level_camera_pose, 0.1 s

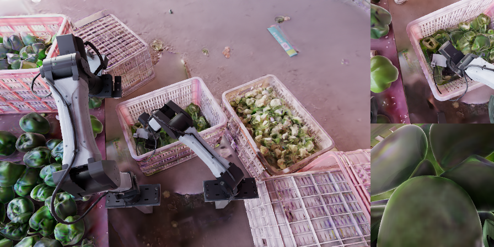R -213 1076 512, -26 96 6, 9 -3 100, 88. L -278 537 444, -2 88 47, 100 1 3, 98. Camera 1202, -2 86 51, 100 2 0
R447769378474596506509497600088 L430634361498588547600501503098

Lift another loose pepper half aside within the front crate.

R448770377475597505511498599077
